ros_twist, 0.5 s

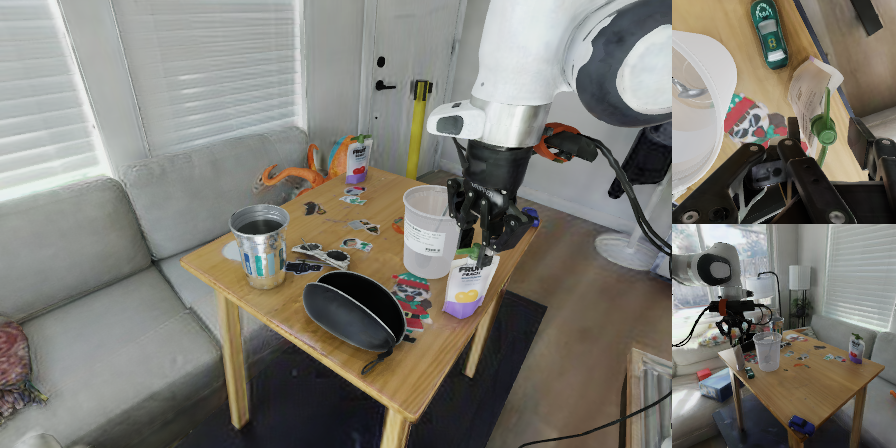R 418 106 121, -1 0 -100, -83 56 1, 41. Camera 338 592 441, 47 -71 -53, -83 -56 1

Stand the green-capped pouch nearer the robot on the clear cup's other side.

twist: {linear: {x: -0.001, y: 0.000, z: -0.002}, angular: {x: 0.00, y: -0.01, z: 0.00}}
gripper: {position: 0.000}
